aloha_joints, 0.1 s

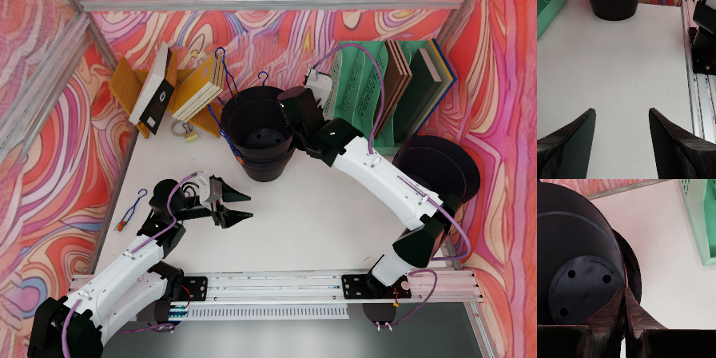R joints 43 96 100 -37 43 34, 398 -76 311, 92 -9 -39, -16 -97 -16, 1. L joints -24 49 22 24 57 1, 179 72 212, 15 -99 -2, -99 -16 2, 48. Camera -111 15 849, 50 0 -86, -1 -100 -1
[-0.412, 0.857, 0.387, 0.423, 0.999, 0.020, 0.51, 0.747, 1.668, 1.753, -0.654, 0.756, 0.596, 0.01]

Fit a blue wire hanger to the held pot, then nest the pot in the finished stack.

[-0.412, 0.857, 0.387, 0.423, 0.999, 0.020, 0.52, 0.707, 1.672, 1.653, -0.560, 0.676, 0.615, 0.00]
